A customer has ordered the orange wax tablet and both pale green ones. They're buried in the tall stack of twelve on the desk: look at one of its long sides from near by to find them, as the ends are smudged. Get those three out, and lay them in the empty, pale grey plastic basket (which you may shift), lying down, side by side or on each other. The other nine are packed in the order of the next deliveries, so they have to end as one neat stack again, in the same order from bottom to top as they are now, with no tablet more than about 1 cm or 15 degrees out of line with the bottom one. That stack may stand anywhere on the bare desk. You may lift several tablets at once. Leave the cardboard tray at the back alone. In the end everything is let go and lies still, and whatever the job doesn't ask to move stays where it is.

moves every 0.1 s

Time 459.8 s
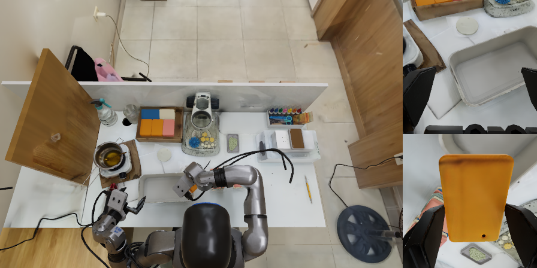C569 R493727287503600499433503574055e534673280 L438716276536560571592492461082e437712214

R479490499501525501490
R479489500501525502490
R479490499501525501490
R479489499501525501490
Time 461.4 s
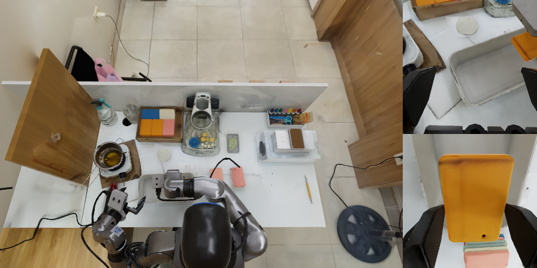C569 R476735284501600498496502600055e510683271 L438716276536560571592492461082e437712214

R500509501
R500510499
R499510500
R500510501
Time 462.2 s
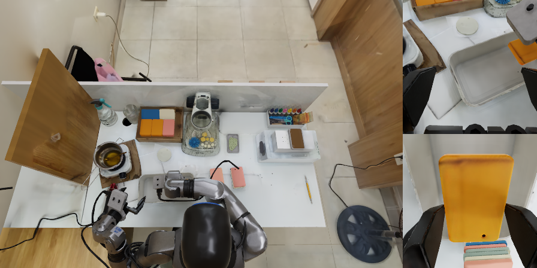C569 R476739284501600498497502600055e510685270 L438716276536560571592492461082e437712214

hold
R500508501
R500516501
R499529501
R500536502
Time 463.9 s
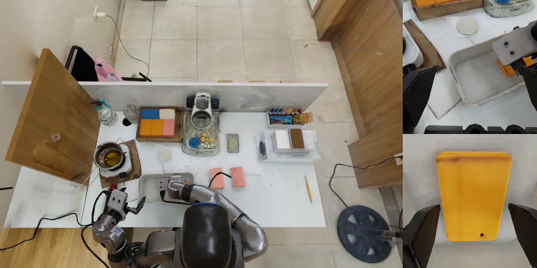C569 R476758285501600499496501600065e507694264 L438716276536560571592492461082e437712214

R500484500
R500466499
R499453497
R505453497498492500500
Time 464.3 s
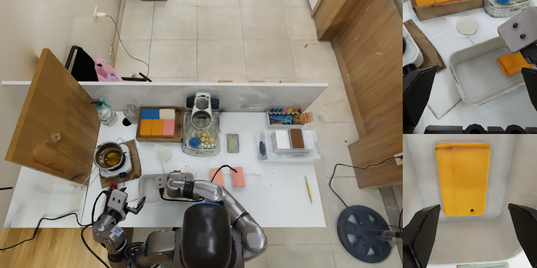C569 R477746287501600501495499600065e511690269 L438716276536560571592492461082e437712214

R511461495498484500500
R518478497498479500500
R517490496498476500500
R516497497498475501500
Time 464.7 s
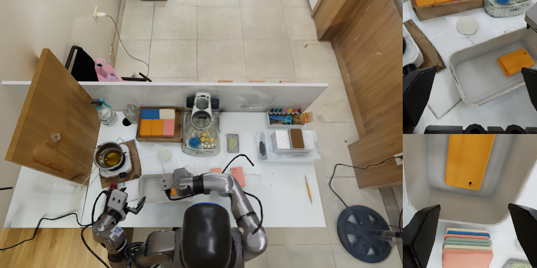C569 R483739287502600500473500596065e519683276 L438716276536560571592492461082e437712214

R516498500499475501500
R516498500499475501500
R516498501499475501500
R516498503500475501505
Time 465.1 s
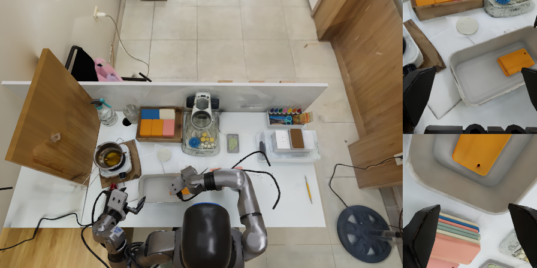C569 R490739288503600499447502585065e529680280 L438716276536560571592492461082e437712214

R516497503500476502505
R515497503500475502500
R515497503500475502500
R515497504500475501500
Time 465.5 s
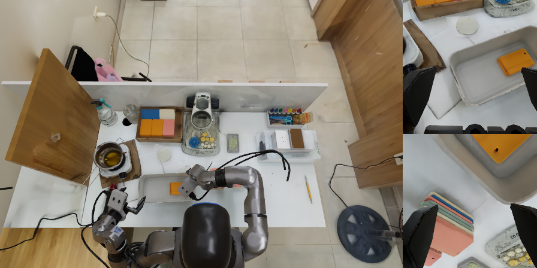C569 R496739289502600499428503570069e536678281 L438716276536560571592492461082e437712214

R516496505500475501500
R516496505501475501500
R516496505501475502500
R516496505501475502500
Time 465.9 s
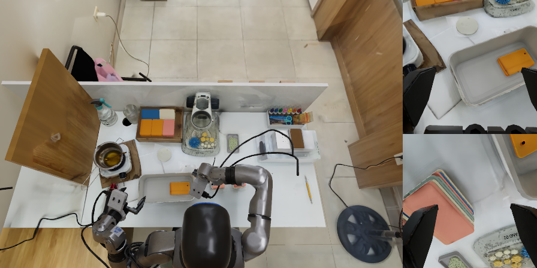C569 R503740290503600499412503547069e544675280 L438716276536560571592492461082e437712214

R516496505500476502500
R516497505500476501505
R516497506501476501505
R517497506501476501500
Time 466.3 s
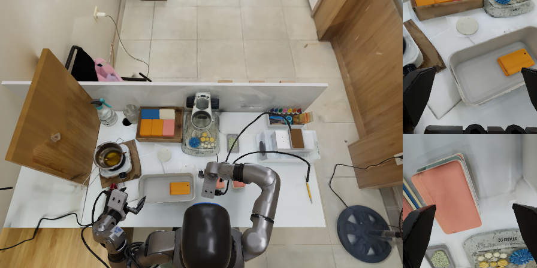C569 R511739291503600499401503517073e550674279 L438716276536560571592492461082e437712214

R517497506501477502500
R511497505500484501500
R508500504500488501500
R506502504500490501500
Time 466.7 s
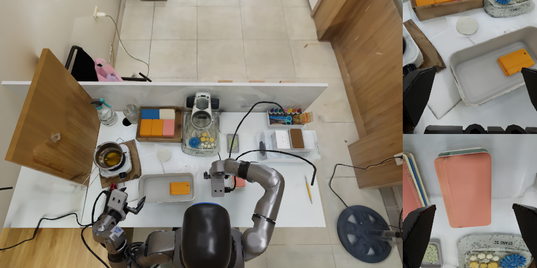C569 R515740292503600499400503497073e553673278 L438716276536560571592492461082e437712214

R506503504501490502500
R505502504501493502500e505505498
R502503504501497502500
R498503504
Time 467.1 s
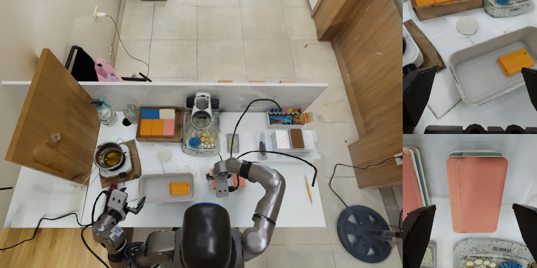C569 R518742292503600499401502488073e554675278 L438716276536560571592492461082e437712214

R497503505
R496503503
R496501504
R496499504
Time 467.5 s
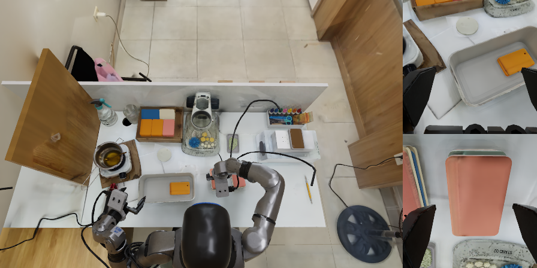C569 R518744292502600499401502488073e554676278 L438716276536560571592492461082e437712214

R497498503
R497498503
R497498502
R497498502
R497497502
R498498502
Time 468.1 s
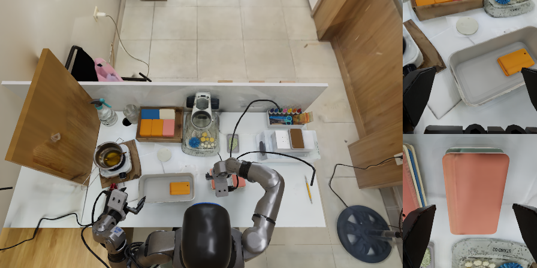C569 R517744293501600500401501488073e554676278 L438716276536560571592492461082e437712214

R499499502
hold
hold
hold
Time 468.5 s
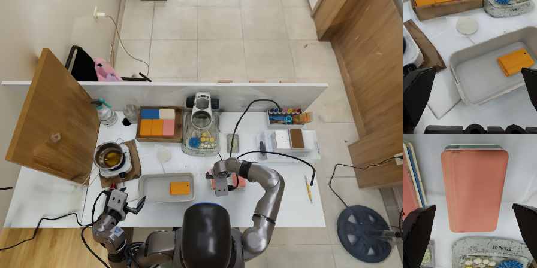C569 R517743293501600500401501489073e554676278 L438716276536560571592492461082e437712214

hold
R500505499
R500510499
R500518500
R501523501
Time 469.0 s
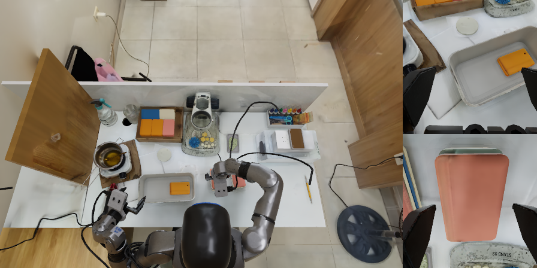C569 R516747292500600499401500489073e553678278 L438716276536560571592492461082e437712214

R502521501
R502516502
R502509501500500498495
R502505500500500499495
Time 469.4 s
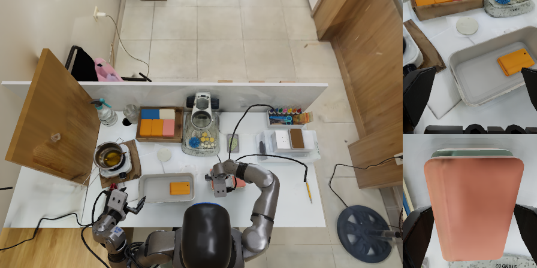C569 R516752293500600500401500489071e552681278 L438716276536560571592492461082e437712214

R502502500500499499492
R502502499500499499495
R502502499500499499493
R501501499500499499495
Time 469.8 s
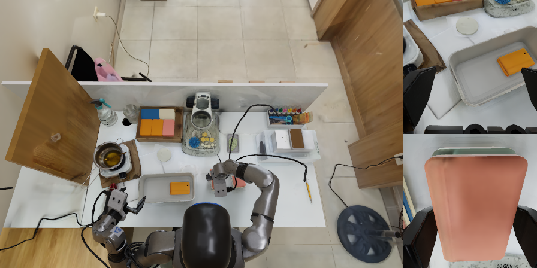C569 R517752293501600500401501489062e552682278 L438716276536560571592492461082e437712214

R501501499500500499481
R501501499500500499483
R500500499500500500489
R500500499500500500489
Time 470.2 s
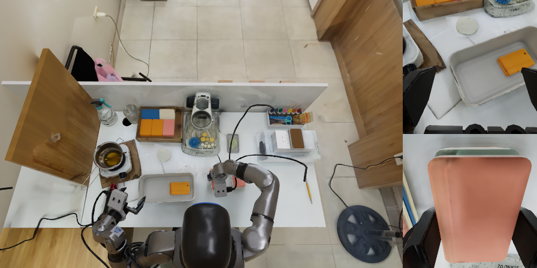C569 R517752293501600500401501489055e552682278 L438716276536560571592492461082e437712214

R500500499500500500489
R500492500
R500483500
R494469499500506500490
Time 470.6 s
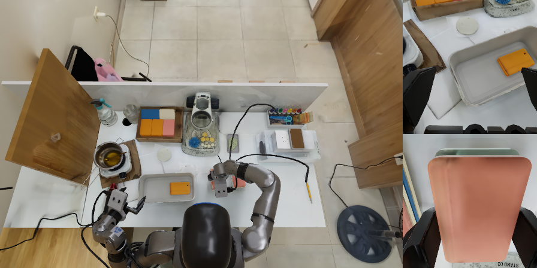C569 R518750293502600500401502490055e552680278 L438716276536560571592492461082e437712214

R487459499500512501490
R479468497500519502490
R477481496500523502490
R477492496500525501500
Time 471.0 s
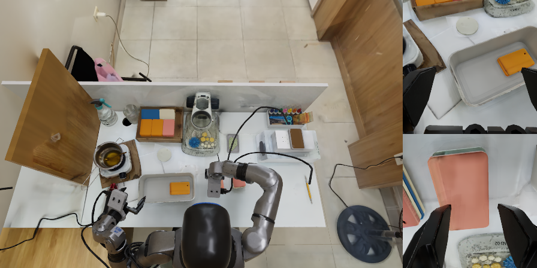C569 R512741291502600500401502510044e552676279 L438716276536560571592492461082e437712214

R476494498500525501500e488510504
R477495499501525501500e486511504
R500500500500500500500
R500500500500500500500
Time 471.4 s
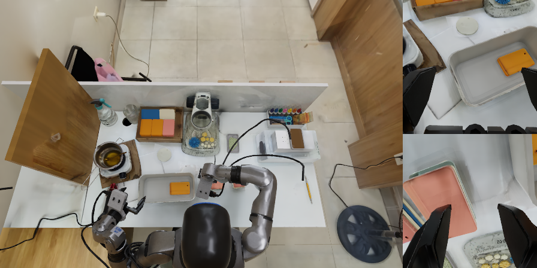C569 R507741290502600499404502527044e549679279 L438716276536560571592492461082e437712214

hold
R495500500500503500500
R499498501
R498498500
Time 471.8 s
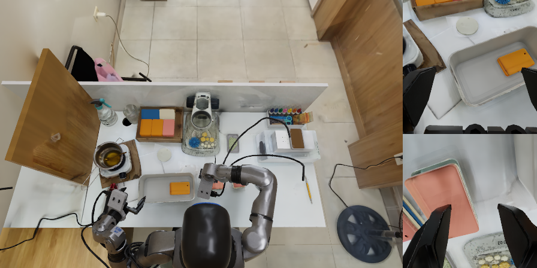C569 R507741290502600499404503527044e549679279 L438716276536560571592492461082e437712214

R499498500
R499498501
R501499501500498501504
R504500502500496501500
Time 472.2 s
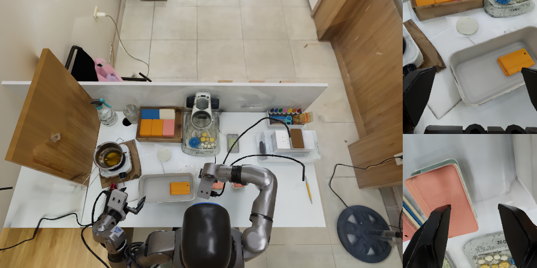C569 R507741290502600499404502526046e549679279 L438716276536560571592492461082e437712214

R510502503500490501513
R513503504501487500511
R512504504501489500507
R510504502501490500514
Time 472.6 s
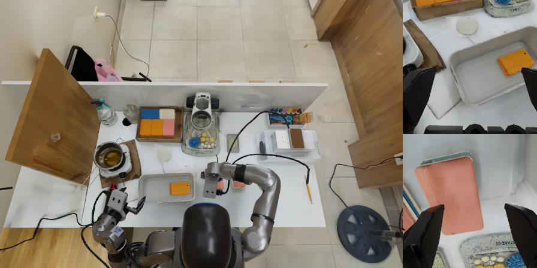C569 R510742291501600499401501514060e552678278 L438716276536560571592492461082e437712214

R510503503501491500513
R511503503501490500507
R510503503500491500500
R508503502500493500500
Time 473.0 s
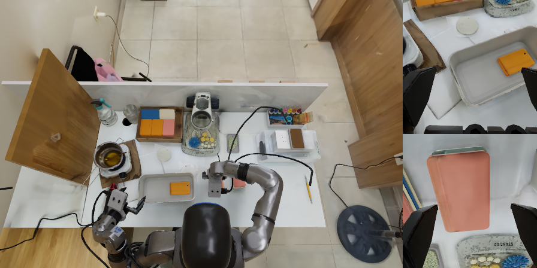C569 R513742292500600500400500505070e553678278 L438716276536560571592492461082e437712214

R508503502500493499506
R509503502500493499506
R508502502500495499500
R506501501
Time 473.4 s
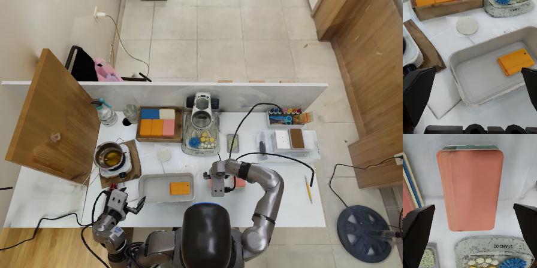C569 R515743292501600499400501497075e554678278 L438716276536560571592492461082e437712214

R503501501
R503501501
R502501500
R502501500
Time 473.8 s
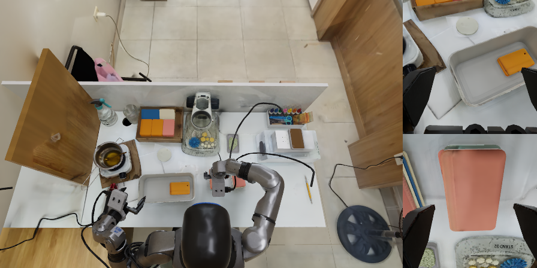C569 R515743293501600500400501497075e554677278 L438716276536560571592492461082e437712214

hold
hold
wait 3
R500505500
R500511500
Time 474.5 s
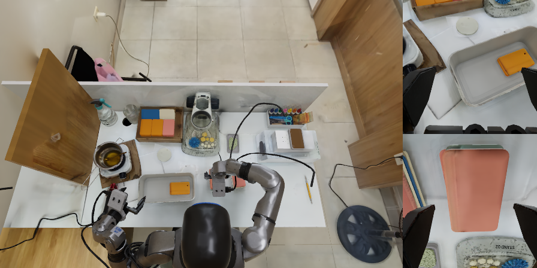C569 R516744293501600500400501497075e554678278 L438716276536560571592492461082e437712214

R499519500
R498523500
R499520501
R500515502
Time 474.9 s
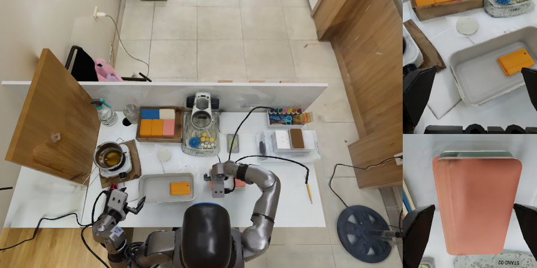C569 R515750292501600499400501497075e553682278 L438716276536560571592492461082e437712214

R500508502501500500493
R499504501501500500493
R499502500501500500491
R499501499500500500495
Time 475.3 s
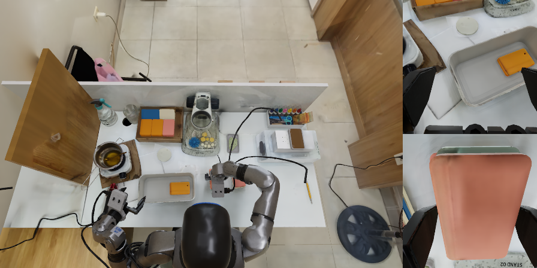C569 R516752293501600500400501497066e552683278 L438716276536560571592492461082e437712214

R499501499500499500493
R499501499499499500495
R499501499500500500481
R499501499500500500483
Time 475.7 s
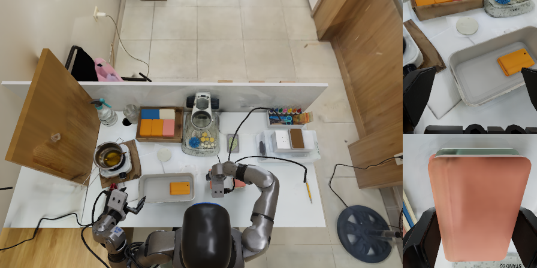C569 R515752293501600500400501497055e552683278 L438716276536560571592492461082e437712214

R500500500500500500489
R500500500500500500489
R500500500500500500489
R500492500
R500484500
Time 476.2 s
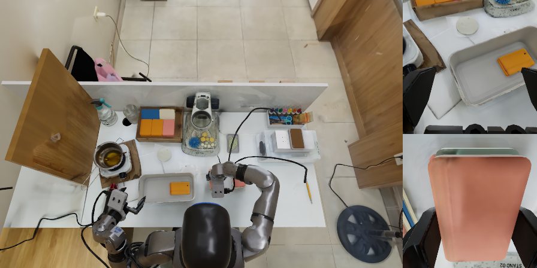C569 R516752292501600500400501497055e552682278 L438716276536560571592492461082e437712214

R495469499500505501490
R488459500500511501490
R481467498500517501490
R478480496500521501490
